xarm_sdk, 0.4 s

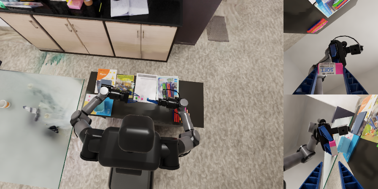R 345 -88 211, 9 100 -3, 37 -6 -93, 29. L 354 10 205, -1 -96 -27, 82 -16 55, 43. Camera 63 -47 1266, 30 2 -95, 10 -100 1
right.set_servo_cartesian([344.7, -88.5, 210.7, -91.9, -22.0, -4.3])
right.set_gripper_position(241)
left.set_servo_cartesian([354.4, 9.9, 204.7, 116.6, 52.2, 21.3])
left.set_gripper_position(365)

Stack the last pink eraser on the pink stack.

right.set_servo_cartesian([349.4, -194.3, 208.0, -92.4, -22.0, -4.8])
right.set_gripper_position(247)
left.set_servo_cartesian([374.2, 2.3, 173.0, 123.8, 11.2, 7.2])
left.set_gripper_position(275)
